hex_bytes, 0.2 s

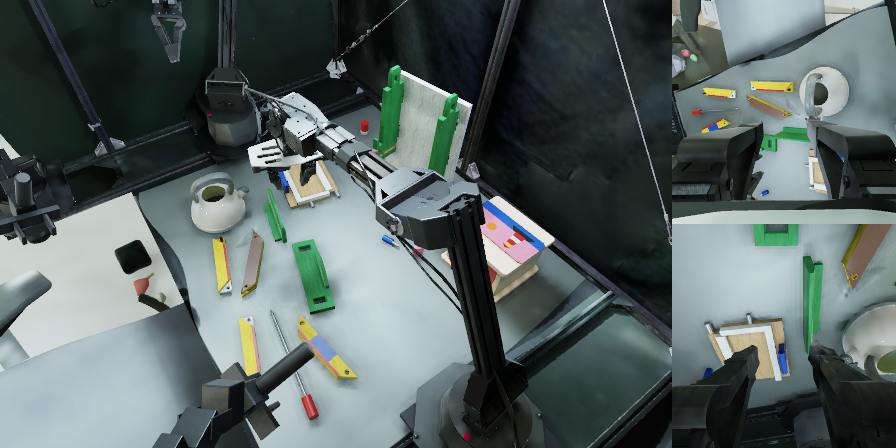R -97 638 657, -8 97 24, -97 -2 -26, 36. L -310 425 784, -8 87 -49, -24 46 85, 34. Camera 794, -1 76 65, 100 1 0

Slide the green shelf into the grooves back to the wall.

8268D18EC7F58057986BF8008067F58047FA7E7732
